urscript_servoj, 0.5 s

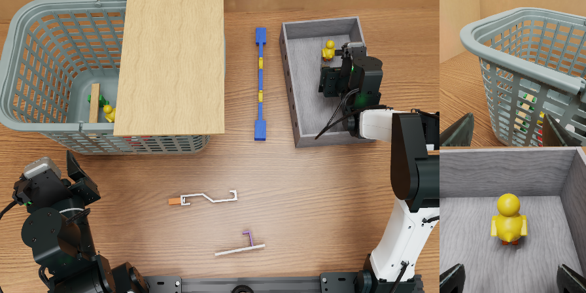R joints 1 120 58 32 -3 -1, 530 -241 59, 86 5 -51, 5 -100 -2, 67. L joints 25 19 24 -17 1 -3, 227 349 262, 90 39 -21, 41 -91 8, 49. Camera 21 35 895, 34 3 -94, -2 -100 -4
servoj([0.0089, 2.1023, 1.0203, 0.5543, -0.0538, -0.0100]) # right
rq_move(73) # right
servoj([0.4298, 0.3298, 0.4222, -0.2960, 0.0182, -0.0480]) # left
rq_move(123) # left

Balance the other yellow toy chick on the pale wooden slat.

servoj([0.0165, 2.1105, 1.0417, 0.5526, -0.0454, -0.0245]) # right
rq_move(72) # right
servoj([0.4535, 0.1965, 0.2472, -0.2188, 0.0262, 0.0037]) # left
rq_move(122) # left
